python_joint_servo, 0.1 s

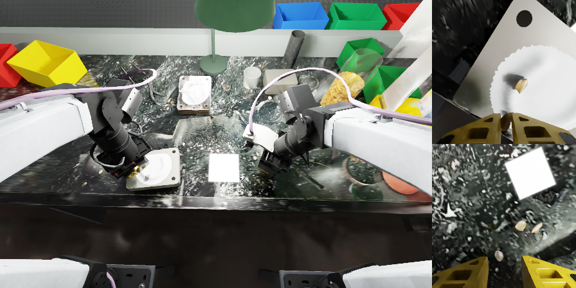R joints 15 95 56 -39 -16 -51, 299 -124 47, 13 32 -94, 93 -38 0, 25. L joints -9 90 61 -62 0 -53, 253 209 73, -3 1 -100, 69 -72 -3, 7. Camera 56 -1 559, 49 2 -87, 3 -100 -1
right.servo_j([0.260, 1.659, 0.984, -0.677, -0.273, -0.891])
right.gripper.move(0.025)
left.servo_j([-0.165, 1.579, 1.057, -1.081, -0.002, -0.925])
left.gripper.move(0.007)

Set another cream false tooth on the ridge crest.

right.servo_j([0.246, 1.662, 0.941, -0.646, -0.294, -0.913])
right.gripper.move(0.026)
left.servo_j([-0.172, 1.565, 1.042, -1.057, 0.003, -0.916])
left.gripper.move(0.001)
